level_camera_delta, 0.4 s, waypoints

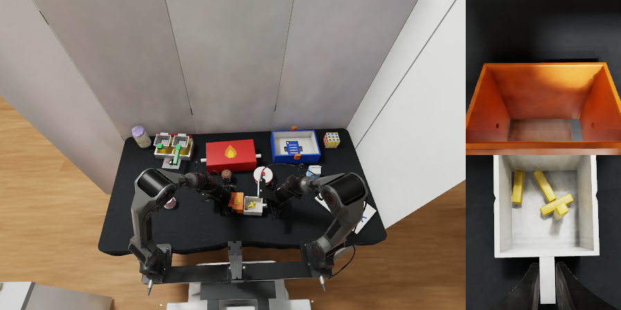R 119 1009 404, -37 93 3, 7 0 100, 10. L -20 1008 421, 52 86 -2, 7 -2 100, 76. Camera 1042, -2 83 55, 100 3 0

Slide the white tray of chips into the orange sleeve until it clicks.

R500500500500500500490 L494507497498500502460
